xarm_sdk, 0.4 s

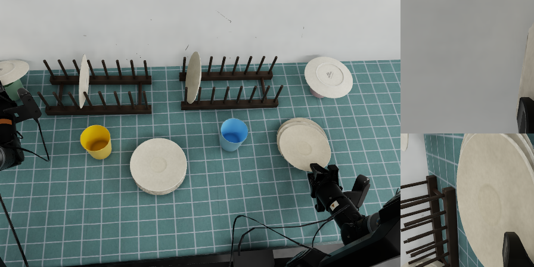R 262 -414 62, 84 6 -53, -54 2 -84, 28. L 513 420 129, 94 29 -16, -15 -4 -99, 4. Camera -1 -6 910, 42 -11 -90, -7 -99 9
right.set_servo_cartesian([262.3, -414.2, 61.5, -122.4, 2.7, -87.5])
right.set_gripper_position(234)
left.set_servo_cartesian([513.2, 419.8, 128.8, -99.1, 0.3, -72.9])
left.set_gripper_position(34)

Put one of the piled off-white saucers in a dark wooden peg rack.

right.set_servo_cartesian([267.9, -418.0, 64.1, -122.1, 2.3, -87.7])
right.set_gripper_position(235)
left.set_servo_cartesian([515.1, 419.6, 159.1, -96.1, 0.1, -72.9])
left.set_gripper_position(0)
